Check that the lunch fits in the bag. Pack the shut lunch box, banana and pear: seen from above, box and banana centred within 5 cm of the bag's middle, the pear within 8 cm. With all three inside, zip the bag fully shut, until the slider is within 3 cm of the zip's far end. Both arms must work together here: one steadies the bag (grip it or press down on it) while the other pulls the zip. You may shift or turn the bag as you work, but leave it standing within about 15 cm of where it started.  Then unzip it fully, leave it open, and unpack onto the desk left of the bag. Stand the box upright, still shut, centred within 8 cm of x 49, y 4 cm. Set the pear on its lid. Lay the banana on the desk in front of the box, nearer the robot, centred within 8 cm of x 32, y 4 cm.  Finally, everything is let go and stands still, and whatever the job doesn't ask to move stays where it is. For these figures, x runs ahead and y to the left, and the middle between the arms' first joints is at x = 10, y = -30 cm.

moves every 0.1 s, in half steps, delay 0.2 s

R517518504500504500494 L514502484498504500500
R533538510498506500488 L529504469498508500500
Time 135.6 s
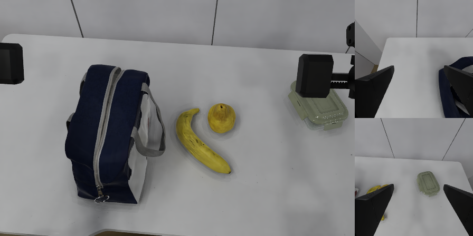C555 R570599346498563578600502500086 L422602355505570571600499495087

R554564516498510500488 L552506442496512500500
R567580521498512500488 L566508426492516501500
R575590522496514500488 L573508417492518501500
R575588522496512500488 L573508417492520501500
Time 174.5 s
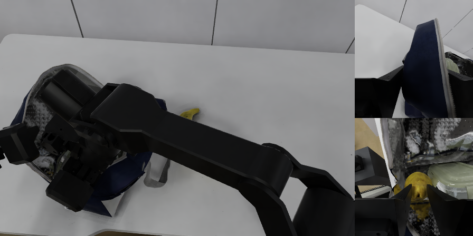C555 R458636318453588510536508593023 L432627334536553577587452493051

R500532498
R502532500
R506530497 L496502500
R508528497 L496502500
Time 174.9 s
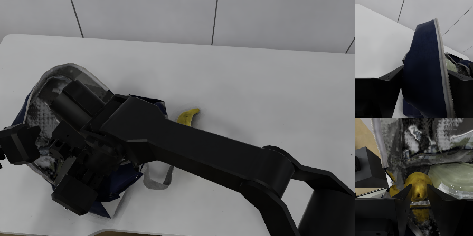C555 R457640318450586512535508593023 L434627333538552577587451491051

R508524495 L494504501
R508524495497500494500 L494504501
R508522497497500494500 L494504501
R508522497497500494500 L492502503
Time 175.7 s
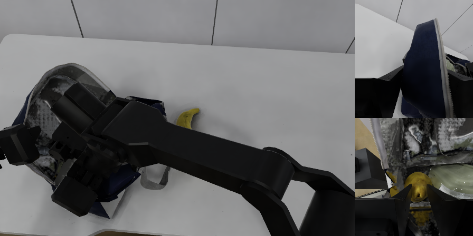C555 R456641318448585512535508593023 L434626333539551577586450490051

R508522495497500494500 L494504501
R508522497497500494500 L494504501
R508522499497502492500 L494504501
R510524495497500492500 L494504503
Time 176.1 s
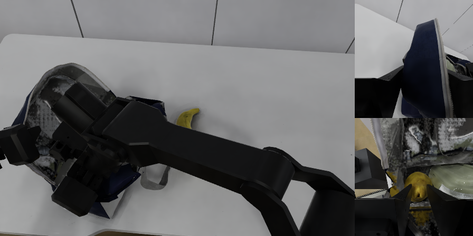C555 R456641318448584512535508593023 L434626333539551577586451490051

R508520497497500494500 L494504503
R508522495495500494500 L494504501
R508522497497500494500 L494502501
R506524497497500494500 L494504501
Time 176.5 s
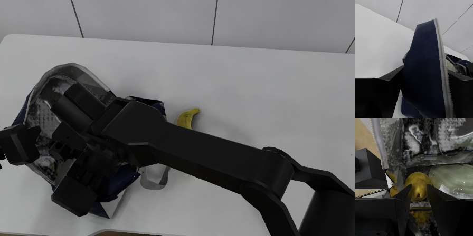C555 R456641318448585512535508593023 L434626333538551577586451490051

R502526498497500494500 L494504501
R498530498497500494500 L494504503
R496536498497502492500 L494504503
R496536498495502492500 L494504501
R496534498495500494500 L496502500
R500532496495500494500 L496504500
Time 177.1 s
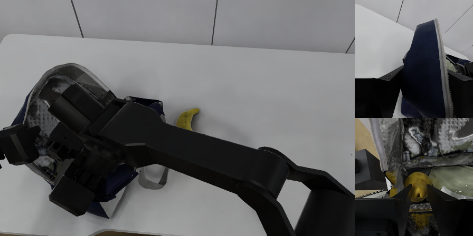C555 R455641319448584513535507593023 L434626333538551577586451490050

R500500500500500500500 L496504500
R500500500 L496504500
R502512500 L496504500
R504510498 L496504500
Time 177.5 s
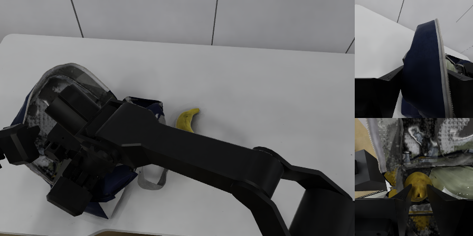C555 R454642319448585513536507593023 L433626333538551577587451490050

R504512498 L496504500
R502512498 L496504500
R502512498498500496514 L496504500
R502510498498500496514 L496504500
R504506498498498496510 L498504500
R505502491 L498504500
R509496491500494496500 L496504500
R513490491501492494500 L496504500
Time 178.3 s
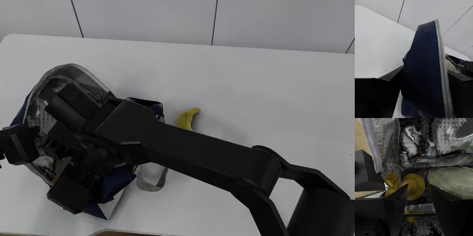C555 R454642320449585514536507593036 L433626333537552577587451490050

R513470491503490492500 L498504500
R511456491505486491500
R508440495506488495500
R504432498506490499500 L498504500
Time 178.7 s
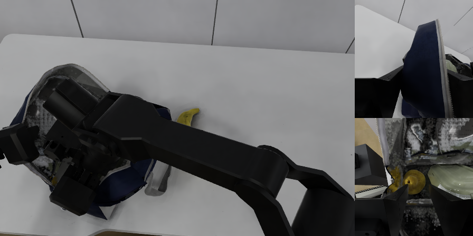C555 R456638317452587511530505595036 L433627334537552577587451491050

R514422496504496504500
R525414493503500508500
R531408491501506512500
R531406491501510512500
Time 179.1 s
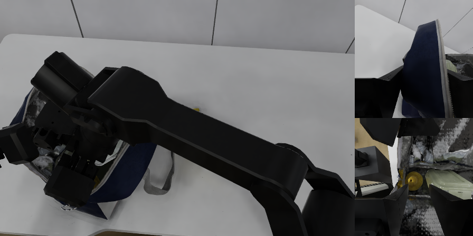C555 R458624317452587511525501597036 L433627334536552577587451492050

R544422497499516510519
R559436504497520506519
R588466516496524500508
R609488522495526494500
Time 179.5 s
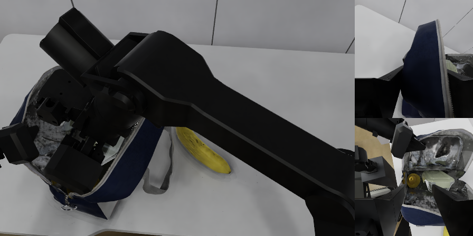C555 R466606316446583516532503595052 L433627334536552577587451492050

R619500525497528492500
R619500525497528492500
R619500525495528492500
R619500525495528492500
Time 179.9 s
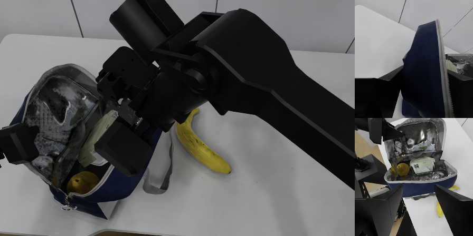C555 R487602321452585523549504587054 L433627334536552577587451492050

R619500525495528492500
R617500525495528492500
R603512525495524492500
R587524523495520492500
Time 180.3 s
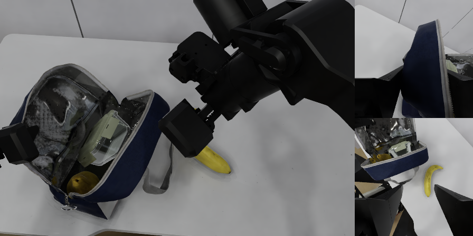C555 R508602325460587529564504577054 L433627334536552577587451492050

R546554519495510494500
R516576518495504494500
R494592517496498496500
R488596517495498494500
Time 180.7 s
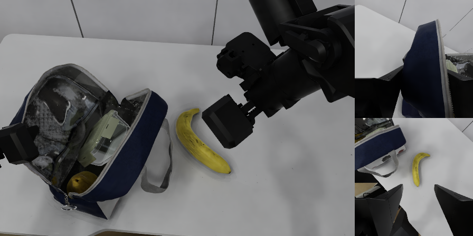C555 R526609330469590530574503567054 L433627334536552577587451492050

R484598518493496495500
R486596516493496495500
R489582513496498496500
R489570511496498496500
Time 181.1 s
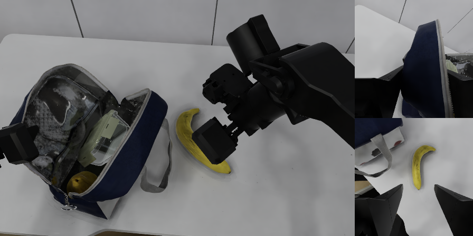C555 R523625333471592527573503568054 L433627334536552577587451492050

R493548507
R496534504
R498516502
R500506500
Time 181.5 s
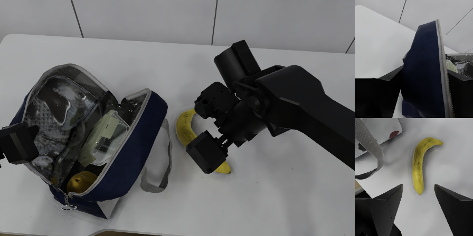C555 R521640335472593524572504570054 L433627334536552577587451492050

hold
hold
R495516511496500504500
R490530519493502509500
R481550530488504515500
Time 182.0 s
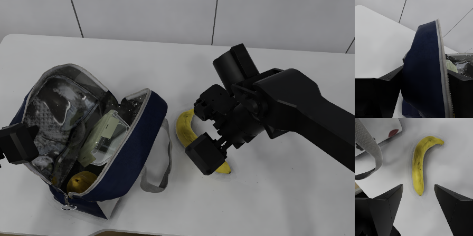C555 R521642335472593523572504570054 L432627334536552577587451492050

R476560537484504520500
R477560533488504515500
R479552525491502511500
R481546514496502504500
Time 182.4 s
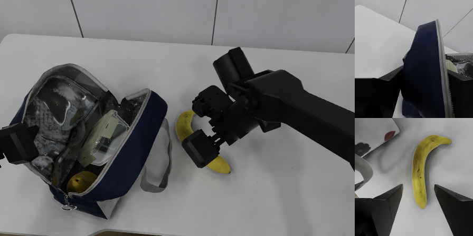C555 R518652341463592517573517567054 L432627334536552577587451492050

R483538510
R487532506
R489526505
R492518505
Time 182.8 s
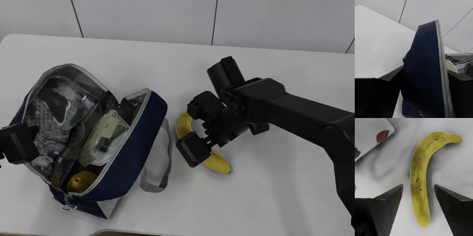C555 R514660344461591515573520565054 L432627334536552577587451492050

R494512503
R498506500
hold
hold
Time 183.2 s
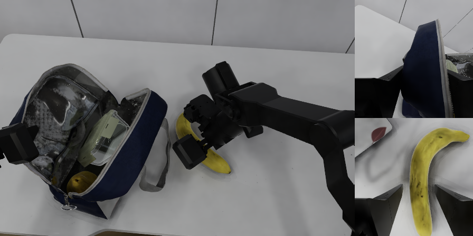C555 R513663345461591515573520565054 L432627334536552577587451492050

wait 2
R500500500500500500492
R500502500498500500492
R500500500500500500485
R500500500500500500485
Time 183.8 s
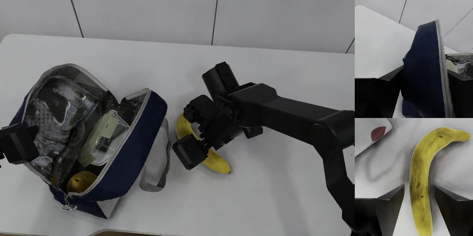C555 R513664345461591515573521565046 L432627334536552578587451492050

R500500500500500500485
R500500500500500502485
R500500500500500502492
R500500498500500500485
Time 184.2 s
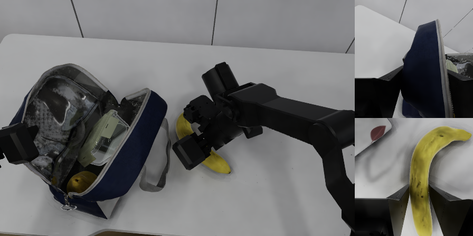C555 R513664345461591515573521565030 L432627334536552578587451492050

R500500500500500500485
R500500502500500500492
R500500500500500500492
R500500500500498500492
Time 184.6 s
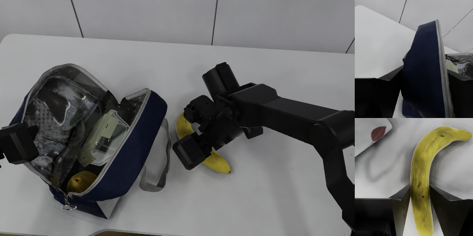C555 R513664345460591515573521565027 L432627334536552578587451492050

hold
hold
hold
R506484497
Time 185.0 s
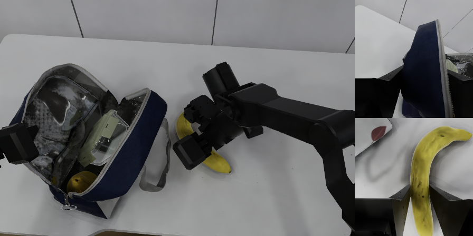C555 R513664345460591515573521565027 L432627334536552578587451492050

R511472495
R525446493
R535428490
R533416490502516502490
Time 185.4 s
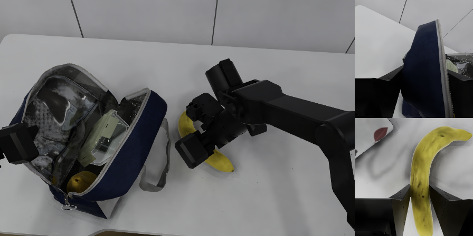C555 R514661344461591514573521565027 L432627334536552578587451492050

R527412493504530504490
R518410496507548505490
R514410498509558507490
R510410499509564507490
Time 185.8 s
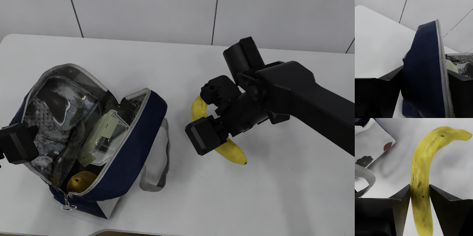C555 R521644343462590522581521555027 L432627334536552578587451492050

R512410501509564507490
R506412495509560509490
R497414490509554509490
R471422475508538513490
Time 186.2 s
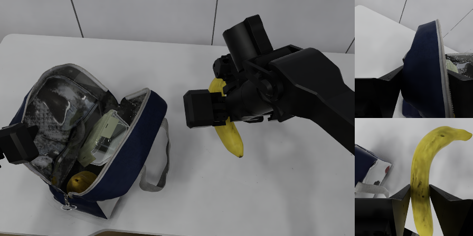C555 R523626343473586542596521518027 L432627334536552578587451492050

R447428462508524517490
R426436450508512521490
R417436445508508521490
R415438441509506523490
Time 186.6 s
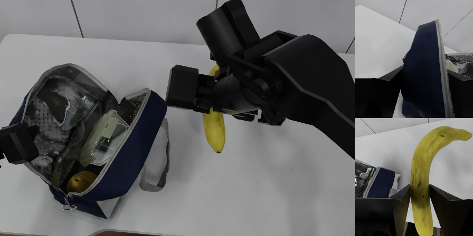C555 R518612339478582552596527498027 L432627334536552578587451492050

R417438441509504523490
R414446451508504521490
R413454459506504517490
R404478484506504513490
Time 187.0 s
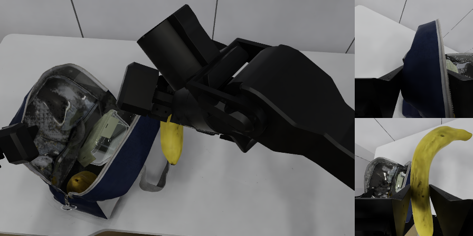C555 R499599326468574560590543496027 L432627334536552578587451492050

R398498505503502510490
R396516526503502506490
R397520532
R411520530500500504490
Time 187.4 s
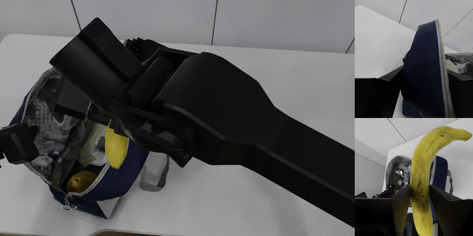C555 R482596323464569563587550496027 L432627334536552578587451492050

R424516522
R449512516
R467506510
R486502504
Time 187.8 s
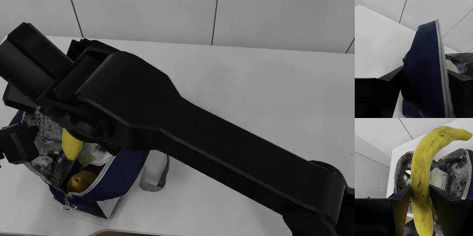C555 R462601329462568563586551496027 L432627334536552578587451492050

R496498502
hold
hold
hold
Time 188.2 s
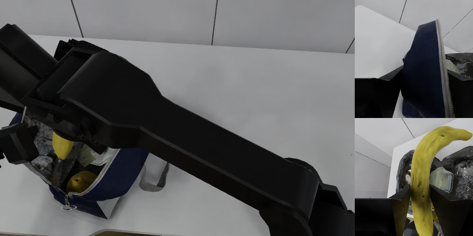C555 R459601330462568563586551496027 L432627334536552578587451492050

hold
R498518504494502503490
R495536509489504505490
R494558515481506506490
R492572517476508505490
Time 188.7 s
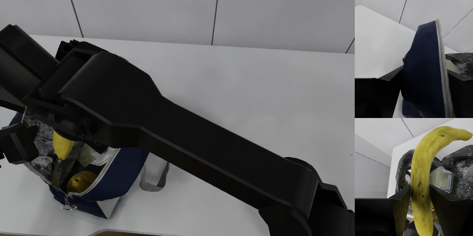C555 R459603330462569562585552494027 L432627334536552578587451492050

R494570515480506500490
R495562511488504497490
R497548506493500495490
R498538504497500494490
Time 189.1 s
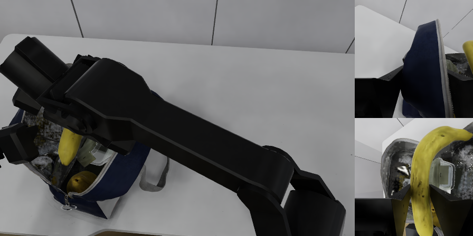C555 R459617333464576554584552482027 L432627334536552578587451492050

R500524502
R500518502500500496490
R498506500
hold
